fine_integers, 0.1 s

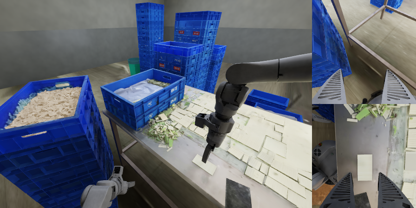R 428 -225 88, 1 -1 -100, 73 -68 1, 75. L 441 230 -219, 51 0 -86, -2 -100 -1, 119. Base. Camera 49 25 624, 84 0 -54, 0 -100 0
42817,-22499,8795,28687,12556,142,7533,44052,23009,-21869,-30251,280,-8205,11903,0,0,0

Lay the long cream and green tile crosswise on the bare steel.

42772,-22639,10348,28650,12572,122,7606,44054,23009,-21866,-30249,280,-8211,11896,0,0,-1
